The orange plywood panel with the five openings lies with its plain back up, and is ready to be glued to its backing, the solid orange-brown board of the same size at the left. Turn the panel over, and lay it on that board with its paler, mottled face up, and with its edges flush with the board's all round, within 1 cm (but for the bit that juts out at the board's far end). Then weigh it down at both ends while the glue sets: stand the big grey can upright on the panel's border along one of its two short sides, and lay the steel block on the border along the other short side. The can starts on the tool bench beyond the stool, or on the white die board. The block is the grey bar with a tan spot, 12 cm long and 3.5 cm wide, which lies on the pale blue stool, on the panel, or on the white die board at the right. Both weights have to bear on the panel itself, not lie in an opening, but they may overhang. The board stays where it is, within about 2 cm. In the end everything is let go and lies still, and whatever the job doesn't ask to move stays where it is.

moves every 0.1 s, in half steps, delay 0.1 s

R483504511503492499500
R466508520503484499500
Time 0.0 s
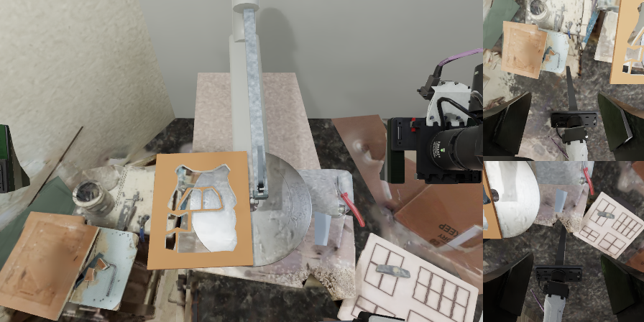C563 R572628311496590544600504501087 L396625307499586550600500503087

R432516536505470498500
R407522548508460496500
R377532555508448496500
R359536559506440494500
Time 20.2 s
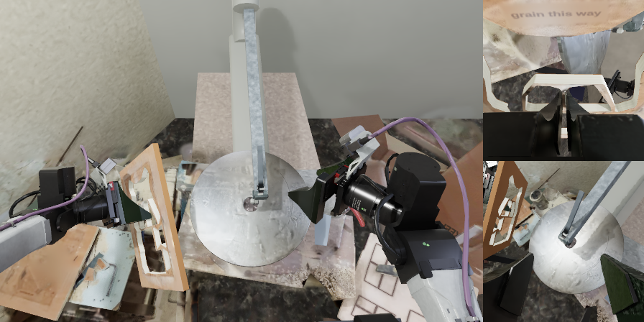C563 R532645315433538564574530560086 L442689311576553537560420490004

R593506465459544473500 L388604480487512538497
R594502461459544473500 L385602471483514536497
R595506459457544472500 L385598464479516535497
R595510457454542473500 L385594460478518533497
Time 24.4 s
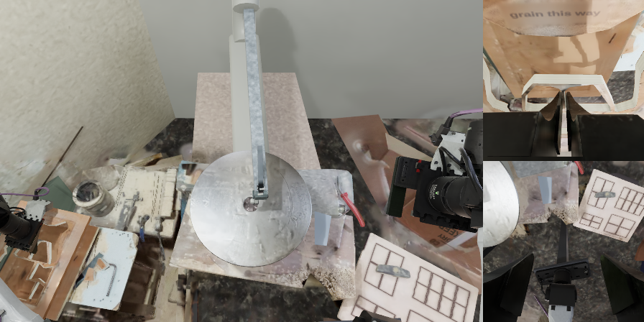C563 R579644299508591540598501478086 L336761302502600498597498477004

L467576503506498506497
L464564511508500507497
L469538517509500510497
L473530518509500510497
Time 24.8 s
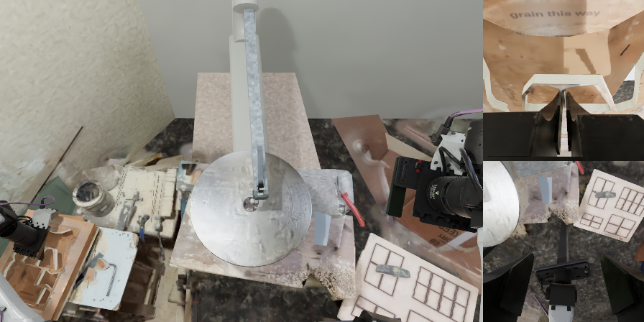C563 R579644299508591540598501478086 L335773300504600497597496478004

L476528519507500509497
L477532517508500507497
L480534514506500506497
L484528509506500506497
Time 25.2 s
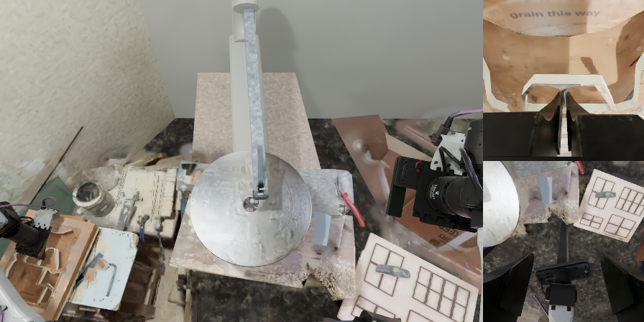C563 R579644299508591540598501478086 L334777301502600498597497478004

L483518511506500506497
L481516512506500506497
L480516514506500506497
L480520514506500506497
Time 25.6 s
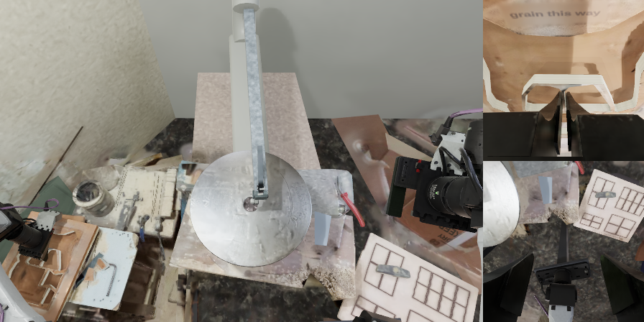C563 R579644299508591540598501478086 L334780300503600498597497478004

L483520511506500506497
L484516509506500506497
L483512511506500506497
L483508513506500506497
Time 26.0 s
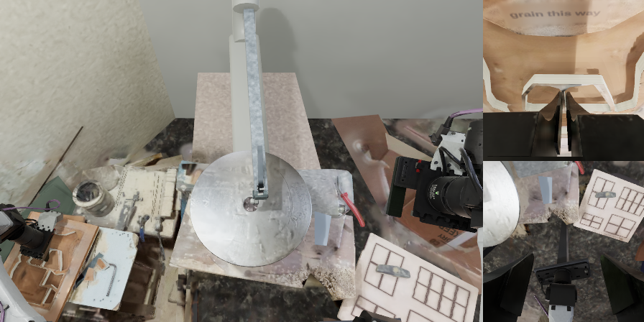C563 R579644299508591540598501478086 L334782300503600498597497478004

L481506512506500506497
L481506512506500506497
L483506513506500506497
L483504511504500506497
L489502507
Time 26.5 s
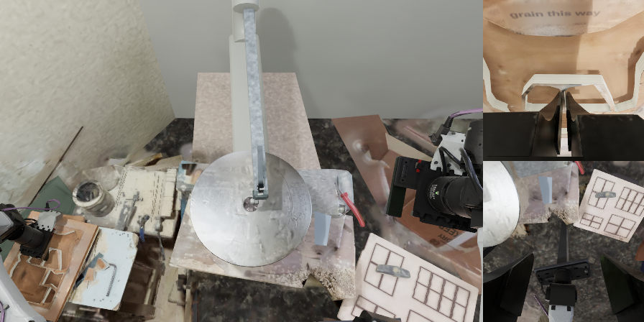C563 R579644299508591540598501478086 L333783301501600499597499477004

L492500504
hold
hold
hold
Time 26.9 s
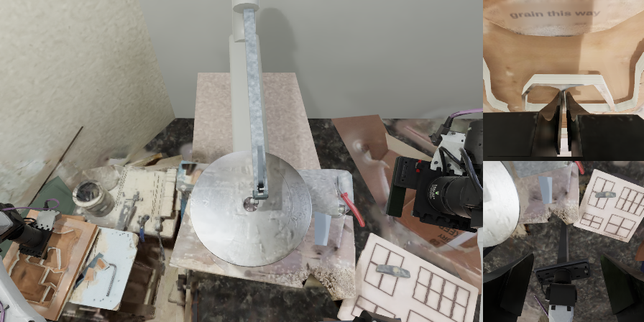C563 R579644299508591540598501478086 L332783302500600500597500477004

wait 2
L503504499
L503508499
L502508501
L502506501
L500500500500500500537
L500498500500500500537
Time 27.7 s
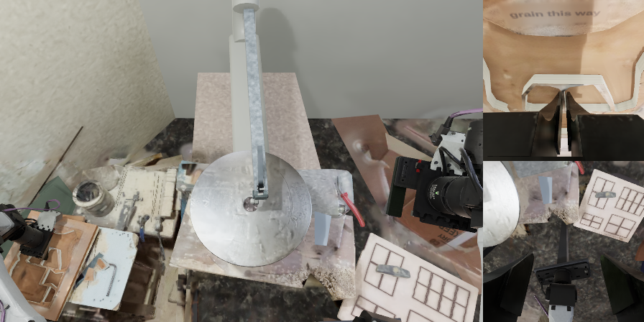C563 R579644299508591540598501478086 L332784302500600500597500477009

L502498501501500498527
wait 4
R511516506496506501500 L499488504502500501500
R519532511492514504500 L495478509504500501500
R538564518487524508500 L486464516507500505500
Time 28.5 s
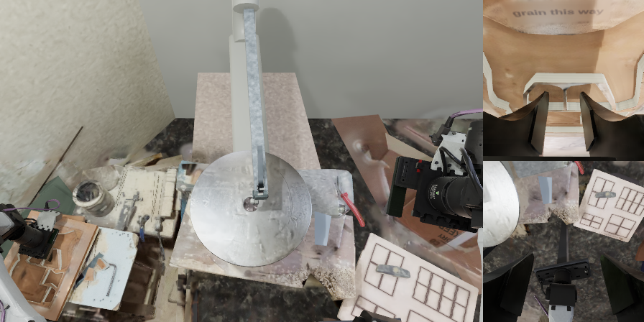C563 R580644299509591540597501477086 L331784302499600500597501477040

R550598526479532512500 L476448526510500508500
R563636526471542515500 L453420549516500514500
R570656529471548517500 L430394573522500521500
R576664526475554517500 L430366573518496515500
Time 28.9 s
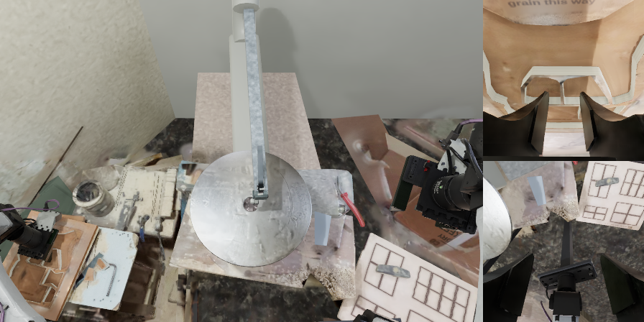C563 R588657301509595529592503460086 L331781302499600500597501477040

R579664523478556516500 L445350561510494508500
R578664519481556512500 L501344515509474499500
R577666516483554511500 L549344475512452496500
R574670507483554511500 L591348445517434493500
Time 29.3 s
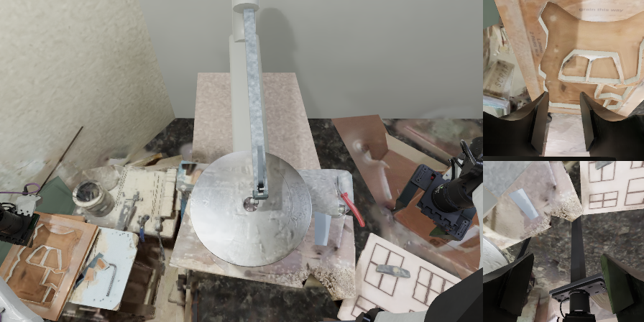C563 R600681305506599514576505435086 L325762308493600505598507482040

R570672499483554511500 L594358448526424498500
R567674491484556509500 L585366464534420506500
R560676485486556510500 L579368473538416507500
R556676479487554508472 L570376482537422509500
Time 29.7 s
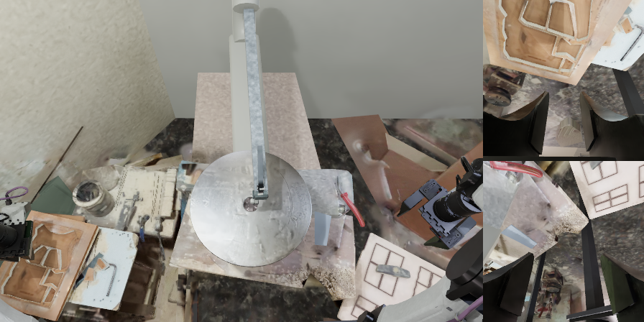C563 R613706306502600507555505416086 L343740293495600506599504515040

R552676478487554508472 L562386488537426509500
R552672478490554505482 L551410492532438505500
R557670484493554502500 L546426495528446504500
R554668479494554500500 L534450501523460502500
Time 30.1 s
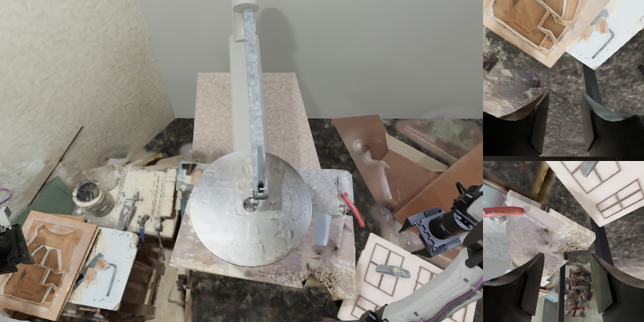C563 R622732303497600501529502404059 L354723286487598514588505546040

R551672475494554500500 L527464503519470500500
R540660471494550500500 L514478509515480499500
R530648468494546500500 L509484512513488500500
R516622467494538500500 L506488513513492500500
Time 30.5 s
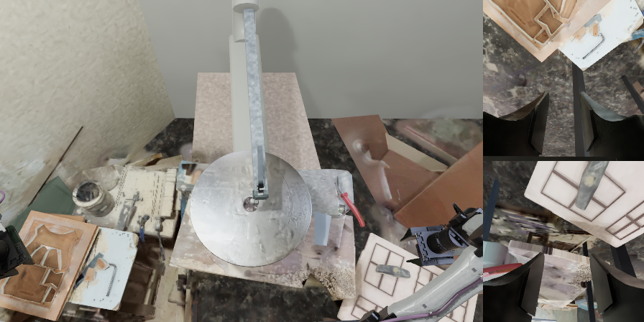C563 R632757301498600502503502400059 L357719285485598516582503558040

R509604469494534500500 L506488513511494500500
R495580471493524502500 L506488513511496500500
R488564473492518504500 L504486514513496500500
R479544474492510506500 L504488512510496501500
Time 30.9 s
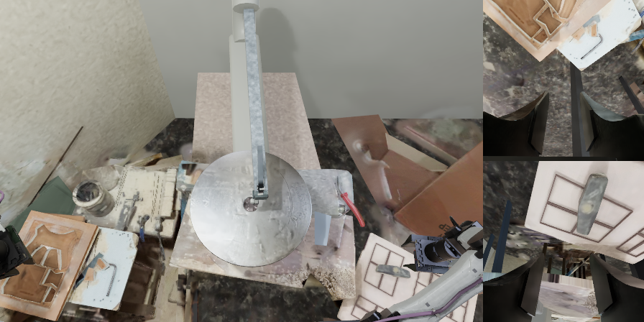C563 R637770299501600504487504401059 L357718285485597517580502559040

R473534474492506506500 L500492511508498503500
R469530472489504507500 L497498508
R466530471488504509500 L498500506
R464530470488502509500 L499500504
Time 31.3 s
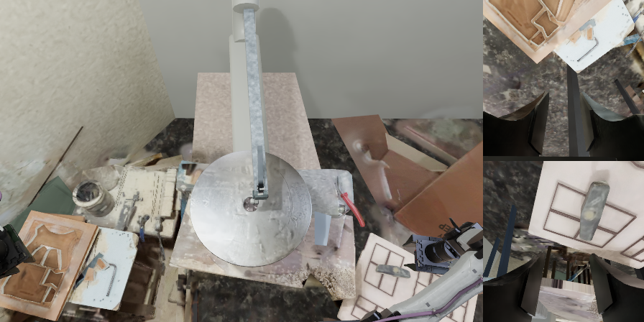C563 R639771300502600505485505401059 L358717286484597520579501561040

R464530470488502509500
R466526471488502509500
R474518476492500506500
R483508483492500504500
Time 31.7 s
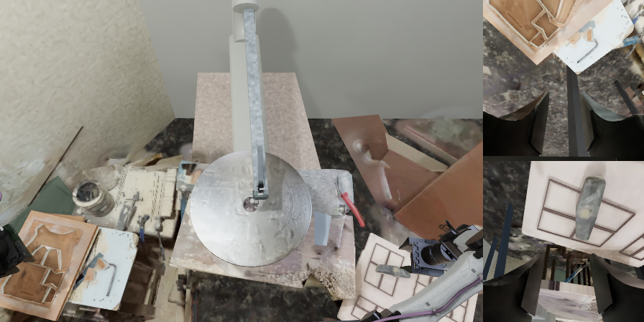C563 R636774298500600503483503401059 L357717286484597520579501561040

R488502487
R489502490
R488500492
R491500495
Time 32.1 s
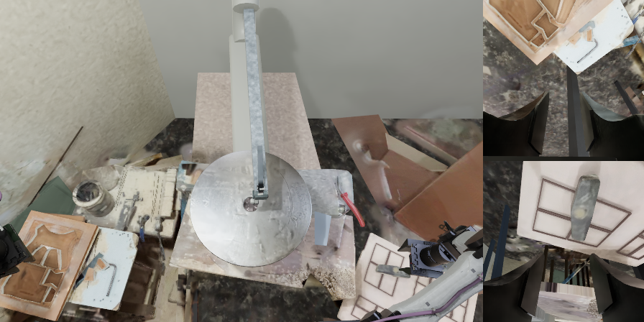C563 R635774297500600501483501401059 L357717286484597520579501561040

R492500497
R494500498
R494500498
R494500498
R496498499
R496500499
hold
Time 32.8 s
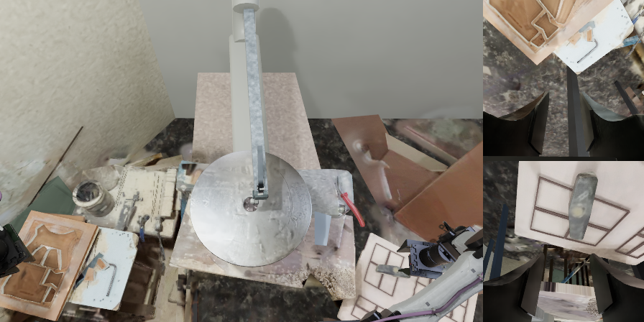C563 R635775296499600500483500401059 L357717286484597521579501561040

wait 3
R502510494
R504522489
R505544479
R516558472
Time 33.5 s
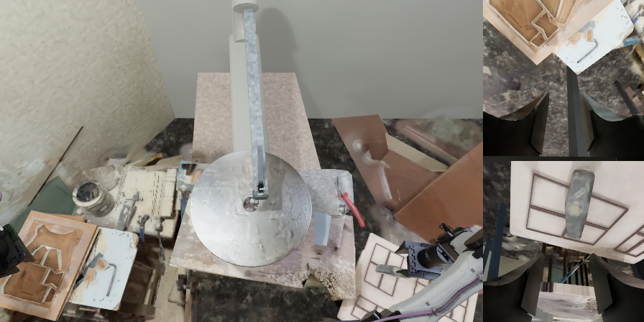C563 R632776294497600498483498401059 L357717286484597521579501561040

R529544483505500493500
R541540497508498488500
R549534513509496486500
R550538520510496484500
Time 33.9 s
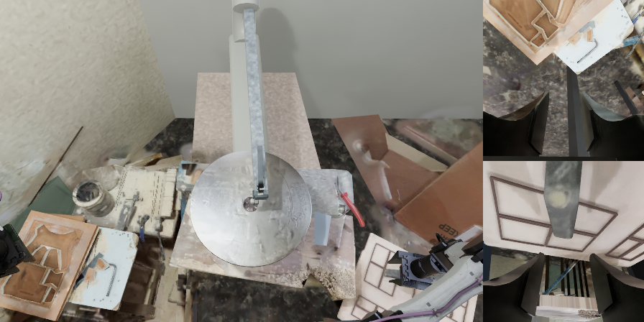C563 R630785289492600496482495402059 L357717286484597521579501561040

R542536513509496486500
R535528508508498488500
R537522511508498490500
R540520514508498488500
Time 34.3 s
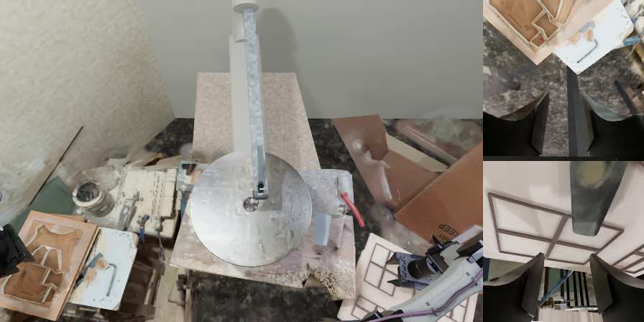C563 R630790288493600497482495402059 L357717286484597521579501561040

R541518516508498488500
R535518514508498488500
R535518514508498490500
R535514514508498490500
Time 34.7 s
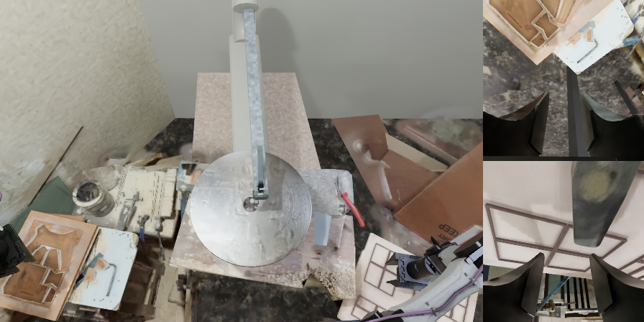C563 R631793288494600497482496402059 L357717286484597521579501561040

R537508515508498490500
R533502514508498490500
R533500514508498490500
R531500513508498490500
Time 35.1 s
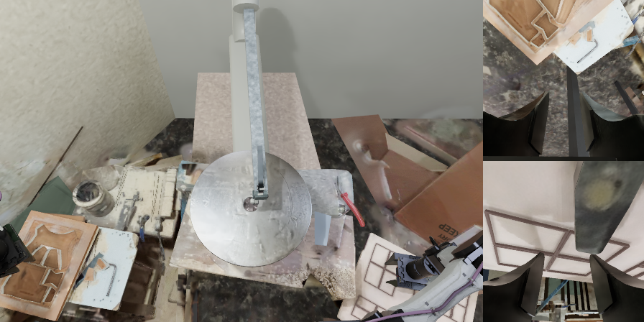C563 R631795289494600497483496402059 L357717286484597521579501561040

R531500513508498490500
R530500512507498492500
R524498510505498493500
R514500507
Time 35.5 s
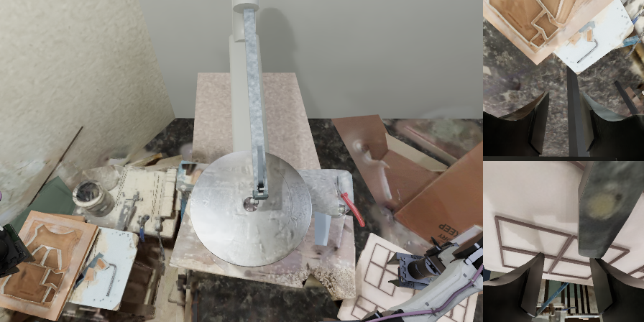C563 R634795289497600499483498401059 L357717286484597521579501561040

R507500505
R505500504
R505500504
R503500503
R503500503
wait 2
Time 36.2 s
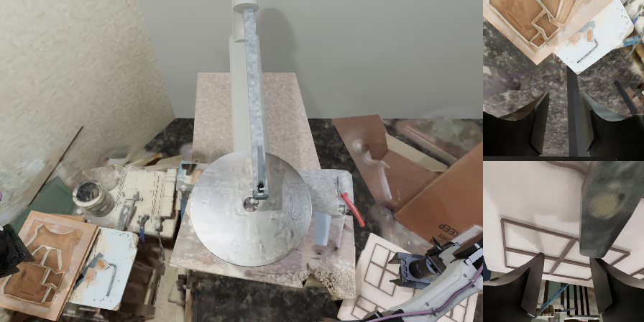C563 R635795290498600499484499401059 L357717286484597521579501561040

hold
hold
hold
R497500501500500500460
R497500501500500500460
